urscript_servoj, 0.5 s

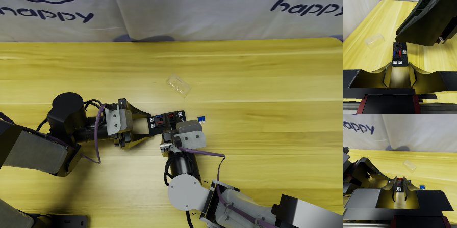R joints 70 116 35 73 56 12, 266 21 73, 97 23 -8, 23 -97 -9, 18. L joints -19 113 20 67 57 22, 256 80 18, 19 -95 -24, -98 -20 0, 50. Camera 143 11 629, 23 2 -97, 3 -100 -1
servoj([1.2213, 2.0311, 0.6130, 1.2672, 0.9789, 0.2131]) # right
rq_move(203) # right
servoj([-0.3288, 1.9796, 0.3517, 1.1776, 0.9979, 0.3869]) # left
rq_move(109) # left

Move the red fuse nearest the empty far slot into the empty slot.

servoj([1.2213, 2.0393, 0.6119, 1.2672, 0.9849, 0.2095]) # right
rq_move(244) # right
servoj([-0.3271, 1.9789, 0.3456, 1.1819, 0.9715, 0.3839]) # left
rq_move(153) # left
